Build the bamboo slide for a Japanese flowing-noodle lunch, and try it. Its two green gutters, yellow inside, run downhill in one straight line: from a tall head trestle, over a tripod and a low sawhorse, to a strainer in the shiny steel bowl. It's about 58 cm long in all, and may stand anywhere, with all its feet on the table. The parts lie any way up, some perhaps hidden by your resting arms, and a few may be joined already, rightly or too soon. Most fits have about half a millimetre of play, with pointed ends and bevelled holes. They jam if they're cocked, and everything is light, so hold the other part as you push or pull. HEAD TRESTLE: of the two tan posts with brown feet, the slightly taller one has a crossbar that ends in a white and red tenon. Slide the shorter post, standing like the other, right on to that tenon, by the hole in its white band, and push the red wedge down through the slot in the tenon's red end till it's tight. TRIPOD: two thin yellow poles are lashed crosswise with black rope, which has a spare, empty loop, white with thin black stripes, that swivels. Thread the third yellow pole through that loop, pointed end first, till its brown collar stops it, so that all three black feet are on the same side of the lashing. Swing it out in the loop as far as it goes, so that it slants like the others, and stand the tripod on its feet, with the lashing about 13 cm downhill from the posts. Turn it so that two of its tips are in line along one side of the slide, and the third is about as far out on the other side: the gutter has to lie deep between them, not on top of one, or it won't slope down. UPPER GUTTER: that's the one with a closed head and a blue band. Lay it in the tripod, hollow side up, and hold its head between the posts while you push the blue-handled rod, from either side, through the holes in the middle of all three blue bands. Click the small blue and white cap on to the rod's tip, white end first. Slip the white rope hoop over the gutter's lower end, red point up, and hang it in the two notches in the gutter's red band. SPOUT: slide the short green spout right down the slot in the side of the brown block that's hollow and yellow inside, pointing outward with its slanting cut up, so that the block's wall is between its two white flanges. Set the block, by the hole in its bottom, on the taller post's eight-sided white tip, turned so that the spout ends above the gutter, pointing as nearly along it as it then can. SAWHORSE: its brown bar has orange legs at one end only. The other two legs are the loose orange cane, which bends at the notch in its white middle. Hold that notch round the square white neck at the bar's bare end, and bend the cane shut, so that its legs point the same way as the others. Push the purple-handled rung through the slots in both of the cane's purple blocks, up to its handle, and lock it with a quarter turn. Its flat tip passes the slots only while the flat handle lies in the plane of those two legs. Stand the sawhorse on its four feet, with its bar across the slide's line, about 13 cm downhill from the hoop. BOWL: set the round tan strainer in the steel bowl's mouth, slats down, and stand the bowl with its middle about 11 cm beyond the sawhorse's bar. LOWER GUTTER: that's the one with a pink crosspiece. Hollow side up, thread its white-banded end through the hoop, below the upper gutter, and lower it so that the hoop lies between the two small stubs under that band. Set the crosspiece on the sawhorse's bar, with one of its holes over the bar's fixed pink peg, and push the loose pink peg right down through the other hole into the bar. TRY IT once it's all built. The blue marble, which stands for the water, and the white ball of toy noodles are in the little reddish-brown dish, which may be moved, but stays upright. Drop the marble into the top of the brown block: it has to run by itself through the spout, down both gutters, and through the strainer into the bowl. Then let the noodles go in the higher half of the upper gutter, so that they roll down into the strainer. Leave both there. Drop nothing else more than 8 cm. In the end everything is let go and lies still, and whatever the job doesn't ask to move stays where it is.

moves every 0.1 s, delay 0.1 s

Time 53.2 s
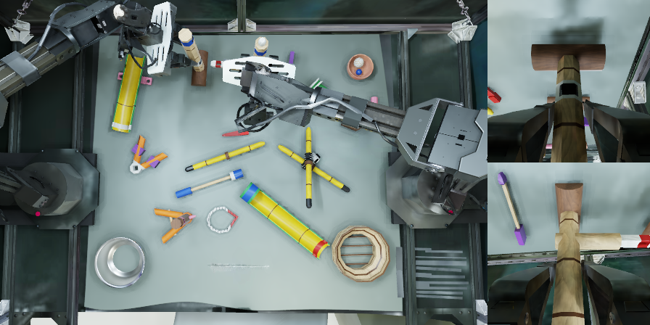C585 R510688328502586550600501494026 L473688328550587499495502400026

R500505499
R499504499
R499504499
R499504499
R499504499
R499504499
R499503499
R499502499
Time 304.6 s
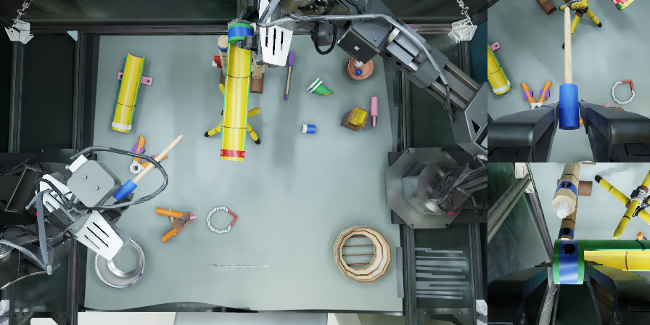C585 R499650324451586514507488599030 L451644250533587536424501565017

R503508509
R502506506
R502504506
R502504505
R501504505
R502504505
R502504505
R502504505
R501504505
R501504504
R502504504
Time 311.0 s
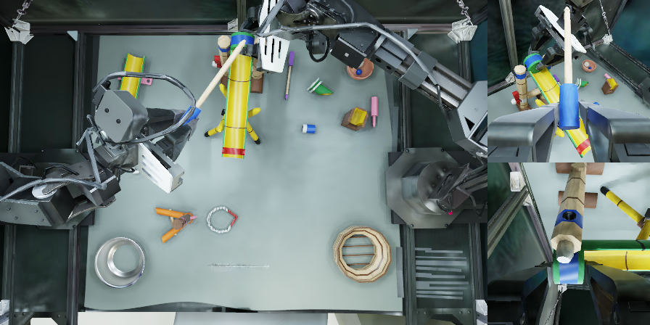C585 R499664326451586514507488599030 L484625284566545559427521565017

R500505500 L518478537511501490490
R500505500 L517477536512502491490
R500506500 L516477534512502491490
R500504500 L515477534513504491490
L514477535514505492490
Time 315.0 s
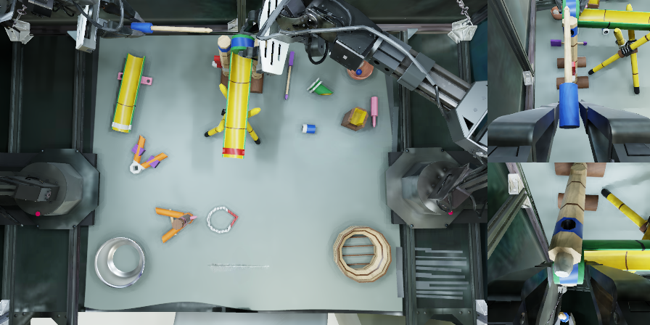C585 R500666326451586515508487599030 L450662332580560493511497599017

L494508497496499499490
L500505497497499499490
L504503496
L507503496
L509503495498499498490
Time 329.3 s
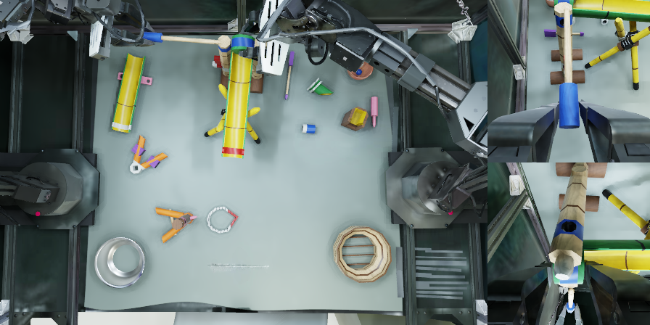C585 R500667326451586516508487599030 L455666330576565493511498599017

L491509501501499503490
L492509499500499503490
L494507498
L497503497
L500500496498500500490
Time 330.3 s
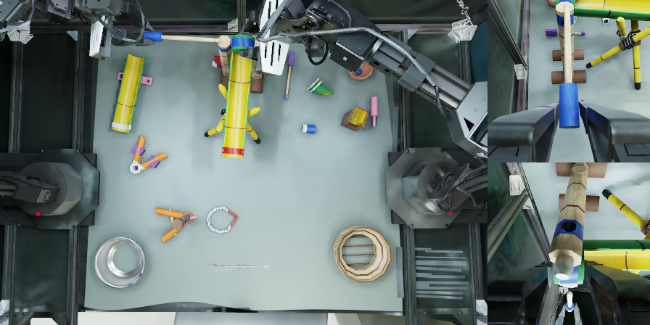C585 R500667326451586516508487599030 L455666330576565493511498599017

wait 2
L498502499500500501490
L493508500501499503490
L491510501501499504490
L492509500500499503490
L495506499
L496505498
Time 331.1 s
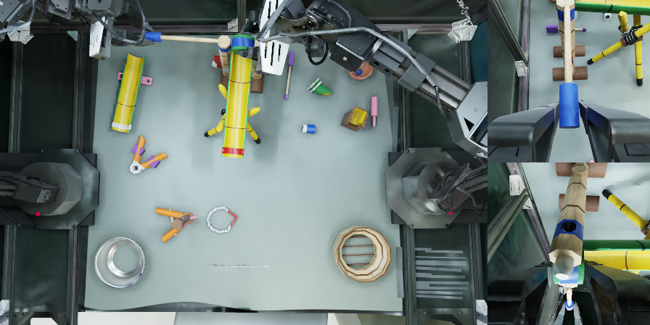C585 R500667326451586516508487599030 L454668330575566494511497599017

L496505498
L496505497
L496506497
L496506497
L496505497
L495505498
L495505498
L496505497
L496505498
L496505498
L496505498
L496505498
L495506498
L495505497
L495505497
L496504498500500502490
L497501499
L498501499
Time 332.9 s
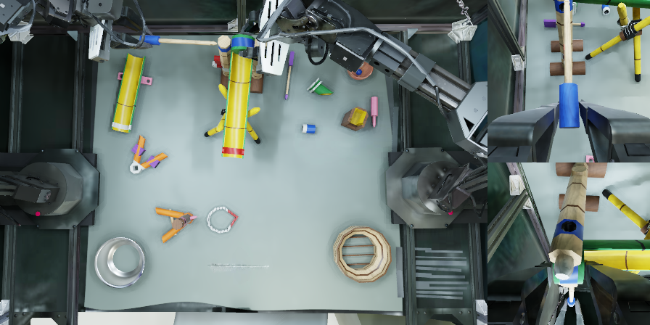C585 R500667326451586516508487599030 L452670330573568493511498599017

L500499499
L501497500
L502497500500500499490
L502495501
L501495501
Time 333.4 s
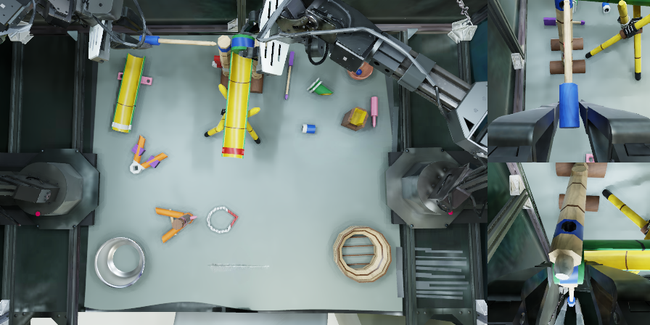C585 R500667326451586516508487599030 L453670330573568494510498599017

L502496501
L502496501
L502496501
L501496501
L501496501
L501496501
L501496501
L501496501
L501497501
L501497501
L501497501
L500497501
L500498501
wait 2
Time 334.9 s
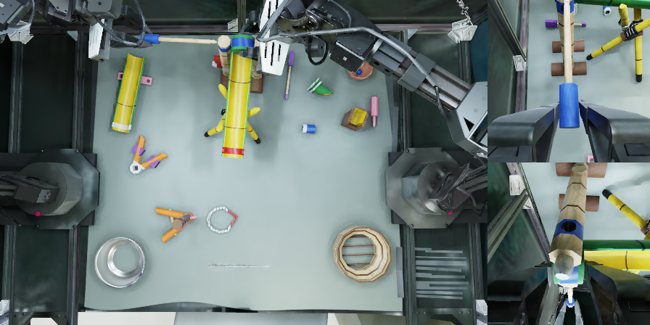C585 R500667326451586516508487599030 L453669330574567494510498599017

hold
L497499500
L495500500501501501490
L493500500
L491500501
L493500501
L495501500
L498501500
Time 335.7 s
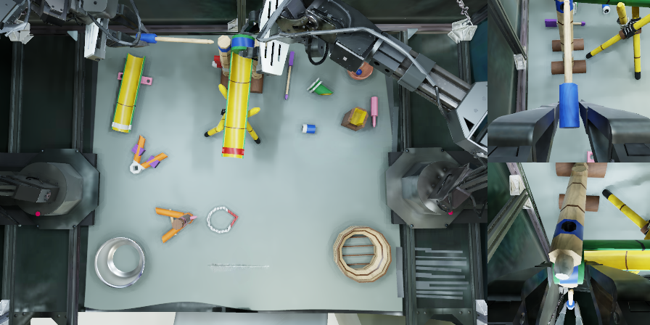C585 R500667326451586516508487599030 L451668330573568494511497599017

L498502500
L498502499
L498502500
L498502500
L498502500
L498502500
L498502500
L498502500
L498502500
L498502500
L499502499
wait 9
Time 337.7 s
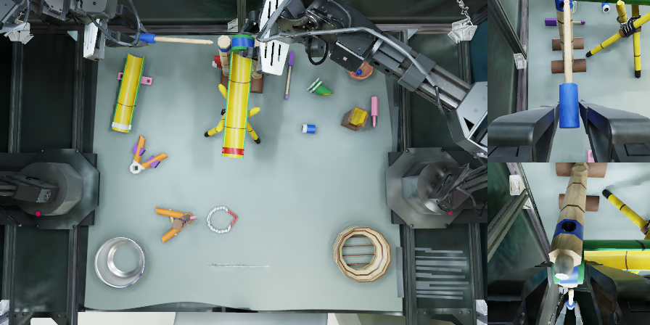C585 R500667326451586516508487599030 L451669330573568494511497599017

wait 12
L503500500
L505499500
L507499500
L509499500500500501490
L508499500
L505499502
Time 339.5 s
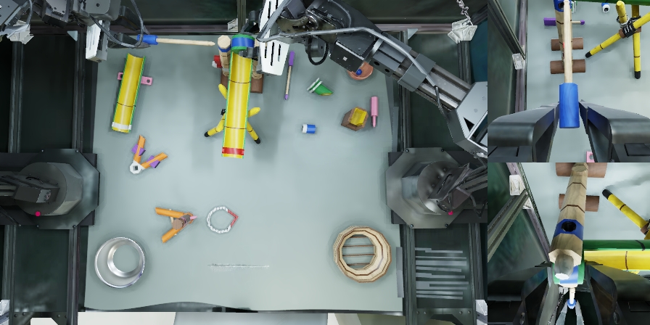C585 R500667326451586516508487599030 L452669329573569494511497599017

L503498503
L502498503
L503498503
L503497504
L503498503
L503498503
L503498503
L503498503
L503498503
L503498502
L502500502
L501500502
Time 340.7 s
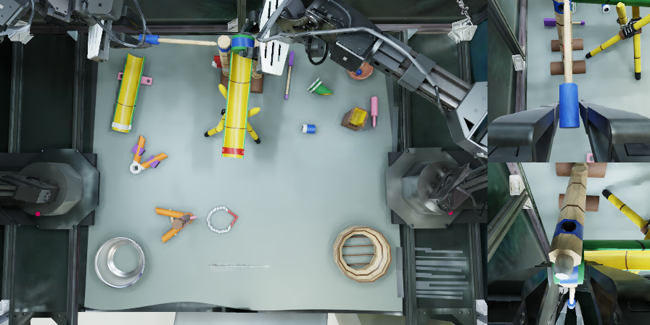C585 R500667326451586516508487599030 L453669330573569494511497599017

L501500502
L501500502
L501500502
L501500502
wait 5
R499501500 L496502501500500503490
R499504500 L492503502500500505490
R498504499 L494502501500500505490
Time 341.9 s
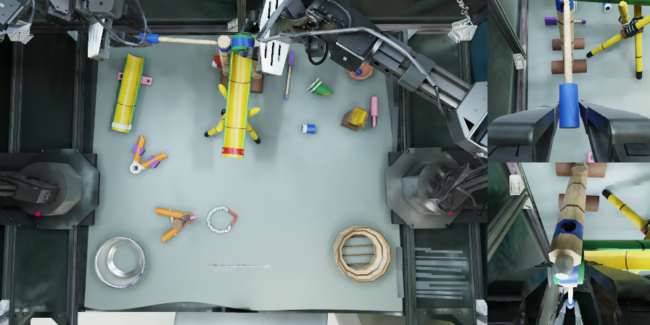C585 R500667326451586516508487599030 L452669330571570494511497599017

R499503500 L494501501500499505490
R499504500 L493502502500499505490
R499504500 L497501501500500504490
R500504500 L501500500
R499503500 L505500499
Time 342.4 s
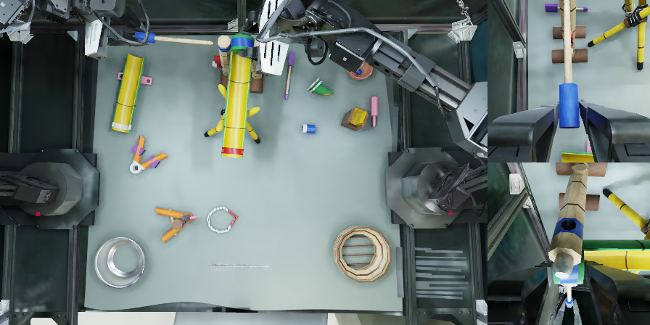C585 R499666326451586516508486599030 L450670331566575495510498600017

R500503500 L507500499
R500504500 L505500500
R499504500 L502501500
R500503501
R500503500
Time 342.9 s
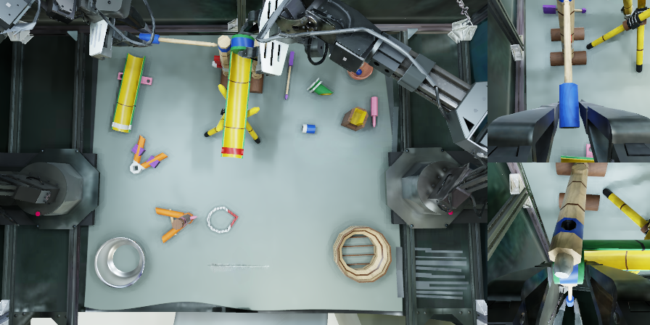C585 R499666326451586516508486599030 L452670331566575494510499599017

R500504500
R499504500
R500503500
R500503500
R499504500
R500504500
R500503500
R500504500
R500504500
R500503500
R500504500
R500504500
R500504500
R500505500 L502500499
R501506499 L504500499
R501505499 L506499500
R501506498 L508500499
R501505498 L509500499
R501504499 L508501499
R501504499 L508502498500500501490
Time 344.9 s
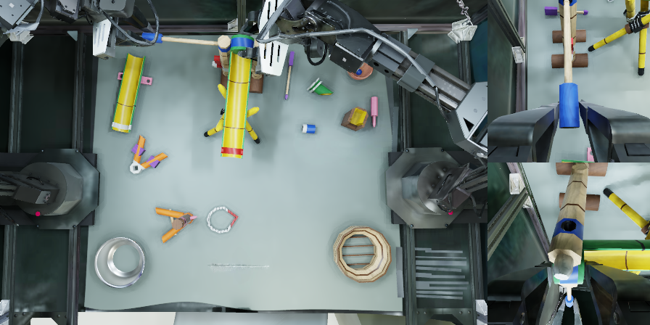C585 R499667326451585516509486599030 L454669331566575495510499600017

R501504499 L508501499
R501504499 L508501499
R501504499 L508502499
R501504499 L506502500
R501503499 L503501500
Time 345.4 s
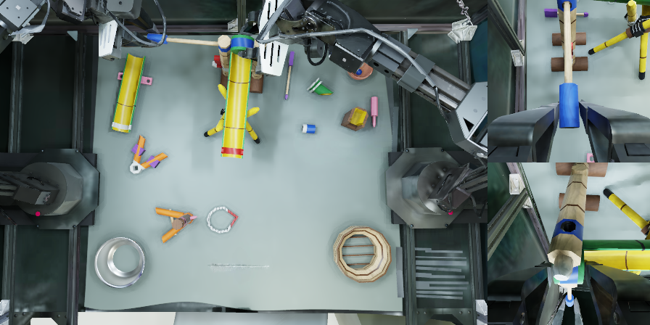C585 R499667326451586516508486599030 L457669330566575495509498600017

R500502500 L502502501
L501502500
L501501500
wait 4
L501502500
hold
hold
hold
L504501500501500500506
L507501499
L508500499
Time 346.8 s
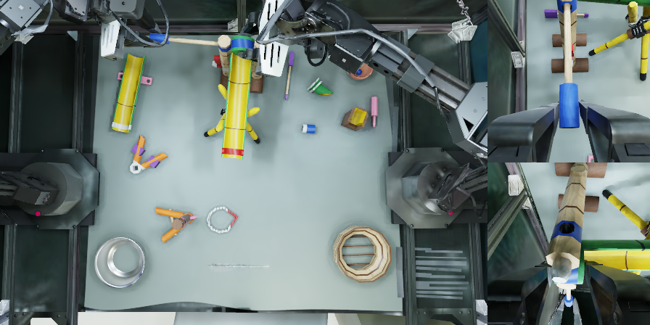C585 R500667326451586516508486599030 L458670330566575495509498600017

L509499500
L509499499
L509498499
L506499499
L507499499
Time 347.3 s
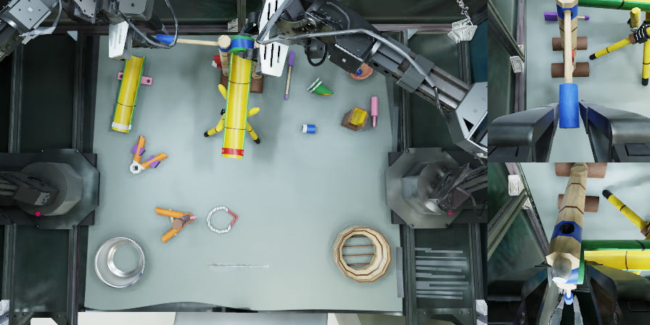C585 R500668326451586516508486599030 L462670330565575495509498600017

L508499499
L507499499
L506498499
L505497498
L504499498
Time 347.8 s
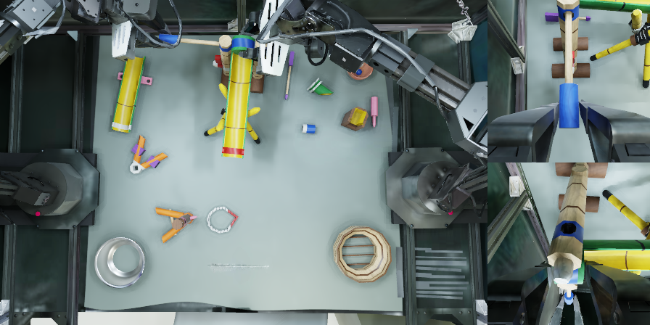C585 R500668327451586516509486599030 L463670330565576496509498600017

L504498498
L504498498
L504498498
L504498498
L504498498
L504498498
L503498498
L504498497
L503498498
L504498498
L504498498
L503498498
L503498498
L503498498
L504498498
L507498498
L510498497
L514498497
L517498496
L520498495
R499500498 L522498493500503499500
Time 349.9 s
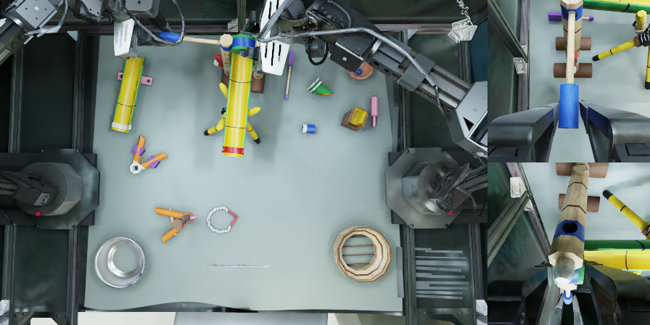C585 R500668327452586516509486599030 L464670332565576497507498600018

R498500497 L524498490500504498506
R497500495 L526497488500504498500
R497500496 L529497486499504498500
R496500495 L531497485499504498500
R495500494 L533497482499505498500
